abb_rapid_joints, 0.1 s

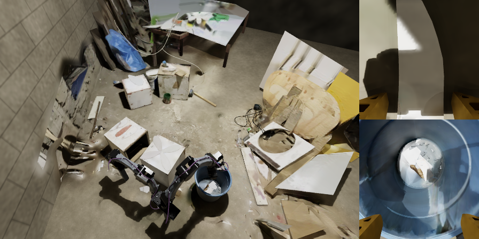R joints -14 122 86 -43 7 32, 420 -407 400, 16 -17 -97, -73 -68 0, 70. L joints -81 185 107 -11 0 35, 59 -106 12, 0 -1 -100, -90 44 0, 55. Camera -231 -598 1770, 51 41 -76, 63 -77 0
T_ROB_R: MoveAbsJ [-14.0,122.1,85.9,-42.8,7.2,32.1], vmax, fine, tool0;
T_ROB_R: g_MoveTo 70.5;
T_ROB_L: MoveAbsJ [-81.4,185.4,106.6,-10.9,0.3,34.5], vmax, fine, tool0;
T_ROB_L: g_MoveTo 55.3;

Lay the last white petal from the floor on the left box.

T_ROB_R: g_MoveTo 70.6;
T_ROB_L: MoveAbsJ [-81.1,185.3,106.4,-11.3,0.3,34.8], vmax, fine, tool0;
T_ROB_L: g_MoveTo 46.6;
